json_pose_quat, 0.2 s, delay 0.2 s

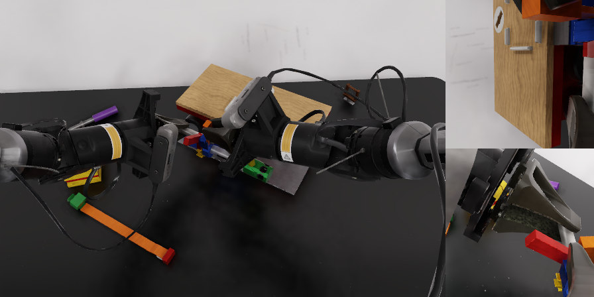R 399 44 133, 50 79 -35, 85 -52 3, 13. L 433 104 98, 60 -65 -47, -42 25 -87, 11. Camera 14 19 567, 62 2 -78, -1 -100 -3
{"right": {"position": [0.399, 0.044, 0.133], "rotation": [0.268, -0.714, -0.409, -0.501], "gripper": 0.013}, "left": {"position": [0.433, 0.104, 0.098], "rotation": [0.155, -0.367, 0.775, -0.490], "gripper": 0.011}}

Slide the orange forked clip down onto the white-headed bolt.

{"right": {"position": [0.399, 0.044, 0.126], "rotation": [0.276, -0.714, -0.408, -0.498], "gripper": 0.000}, "left": {"position": [0.429, 0.098, 0.099], "rotation": [0.149, -0.357, 0.777, -0.497], "gripper": 0.000}}
